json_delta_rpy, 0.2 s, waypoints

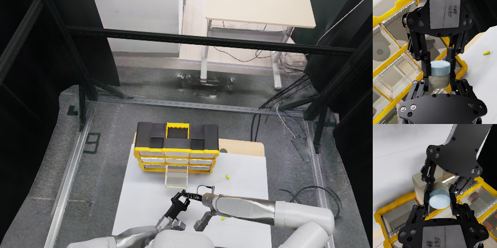R 326 2 170, 26 55 -79, -10 83 54, 33. L 330 19 146, 84 -52 17, -34 -74 -59, 33. Camera 56 15 1346, 48 3 -87, 10 -99 2

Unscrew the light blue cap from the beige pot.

{"right": {"position": {"x": 0.2, "y": 0.9, "z": 0.6}, "rotation": {"roll": 0.0, "pitch": 0.0, "yaw": 0.1}, "grip": 0.00}, "left": {"position": {"x": 0.7, "y": -0.5, "z": -0.3}, "rotation": {"roll": 0.0, "pitch": 0.9, "yaw": 0.3}, "grip": 0.00}}
